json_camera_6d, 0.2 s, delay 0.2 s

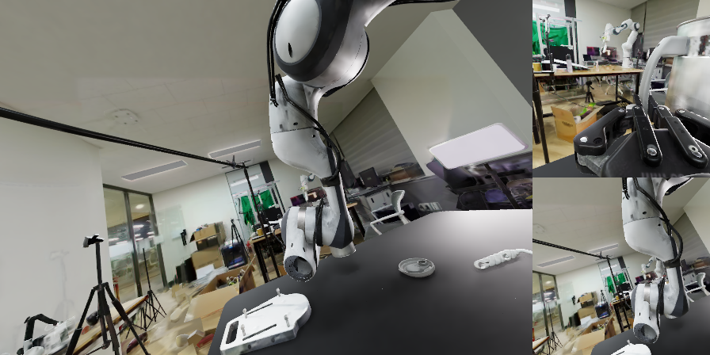R 209 223 677, 38 1 92, 85 -39 -35, 11. Camera 330, -32 -92 21
{"arm": {"position": [0.209, 0.223, 0.677], "rotation": [-0.360, -0.920, 0.158, 0.851, -0.393, -0.349], "gripper": 0.011}}

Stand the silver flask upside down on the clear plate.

{"arm": {"position": [0.208, 0.225, 0.680], "rotation": [-0.354, -0.923, 0.149, 0.854, -0.384, -0.350], "gripper": 0.000}}
